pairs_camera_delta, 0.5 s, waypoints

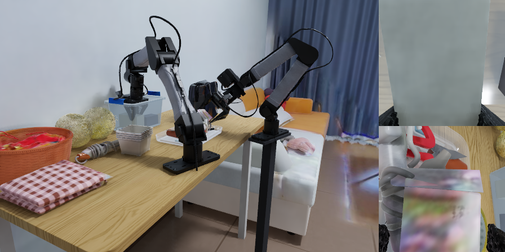R 74 -50 1163, -77 62 -16, -64 -74 20, 76. L -247 -40 1233, -11 94 32, 50 -22 84, 48. Camera 349, 0 -96 -26

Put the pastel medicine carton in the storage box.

R: position x=+0 y=+1 z=+2 rotation rx=+0.2 ry=+0.3 rz=+0.0 grip=-1 | L: position x=-1 y=+6 z=+2 rotation rx=-0.3 ry=+0.0 rz=+0.3 grip=-4
